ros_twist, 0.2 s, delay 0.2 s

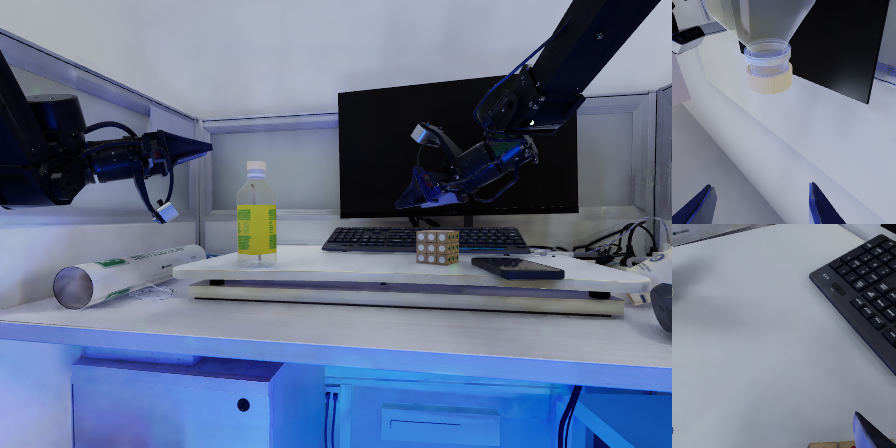R 578 -157 161, 60 67 -44, 76 -65 2, 87. L 543 187 247, 47 -86 20, 88 48 -1, 46. Camera -27 -11 145, 100 -2 -3, -2 -100 -1

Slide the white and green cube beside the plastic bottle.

right_twist: {linear: {x: 0.012, y: -0.100, z: -0.021}, angular: {x: -0.20, y: 0.16, z: 0.05}}
right_gripper: {position: 0.087}
left_twist: {linear: {x: 0.000, y: 0.000, z: 0.000}, angular: {x: -0.02, y: -0.01, z: -0.01}}
left_gripper: {position: 0.047}
